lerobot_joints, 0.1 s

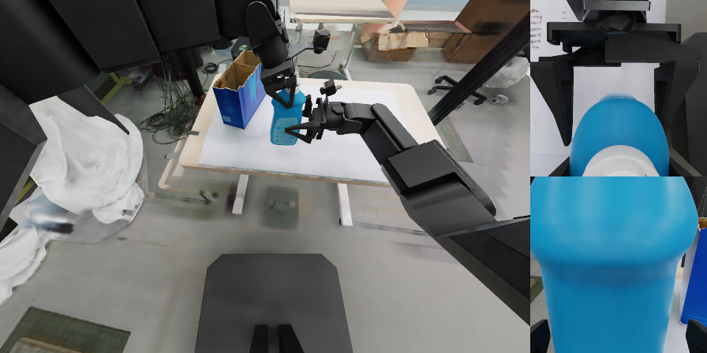R joints -41 20 29 -60 -38 74 8, 600 -41 153, 6 100 -6, 100 -6 0, 82. L joints 88 -17 -92 73 88 -37 -63, 598 -31 223, -3 -39 -92, -100 5 1, 51. Torso joints 140. Base. Camera 219 26 485, 50 0 -87, 0 -100 -1
{"right_j1.pos": -40.6, "right_j2.pos": 20.5, "right_j3.pos": 29.4, "right_j4.pos": -60.3, "right_j5.pos": -37.9, "right_j6.pos": 73.5, "right_j7.pos": 8.1, "right_grip.pos": 82, "left_j1.pos": 88.3, "left_j2.pos": -17.2, "left_j3.pos": -92.5, "left_j4.pos": 72.6, "left_j5.pos": 87.8, "left_j6.pos": -37.2, "left_j7.pos": -63.3, "left_grip.pos": 51, "t1.pos": 140.0, "forward.pos": 0.0, "left.pos": 0.0, "turn_left.pos": 0.0}

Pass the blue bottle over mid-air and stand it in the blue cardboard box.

{"right_j1.pos": -40.6, "right_j2.pos": 20.5, "right_j3.pos": 29.4, "right_j4.pos": -60.3, "right_j5.pos": -38.3, "right_j6.pos": 73.5, "right_j7.pos": 8.4, "right_grip.pos": 100, "left_j1.pos": 88.8, "left_j2.pos": -17.2, "left_j3.pos": -91.9, "left_j4.pos": 72.5, "left_j5.pos": 87.7, "left_j6.pos": -37.4, "left_j7.pos": -62.9, "left_grip.pos": 9, "t1.pos": 140.0, "forward.pos": 0.0, "left.pos": 0.0, "turn_left.pos": 0.0}
